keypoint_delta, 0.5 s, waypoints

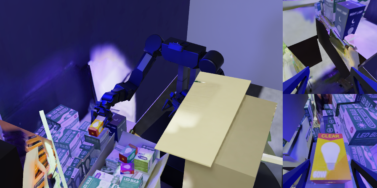R -246 1191 1437, -34 50 -80, -92 0 40, 74. L 160 1255 1629, -77 45 -46, -51 1 86, 74. Base. Camera 1427, 0 56 83, 100 0 0

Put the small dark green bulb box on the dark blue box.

R525427511451490498464487538 L500500500497500503502500496 B500500500
